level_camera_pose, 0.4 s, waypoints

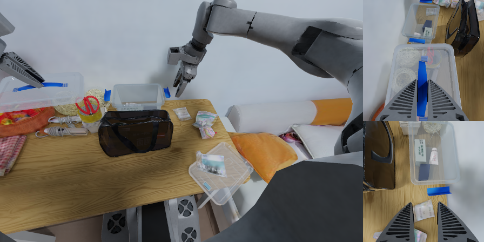R 34 431 607, -22 97 14, -18 -18 97, 60. L -478 365 468, 34 92 20, 40 5 -91, 24. Base. Head -15 49. Camera 633, 10 73 68, 99 -14 0
R509608402478597514482482597060 L380591367534592520540505409024 B500500500 E500500

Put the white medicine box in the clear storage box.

R539619384493600504479494598062 L380591367534592520540505409019 E500499
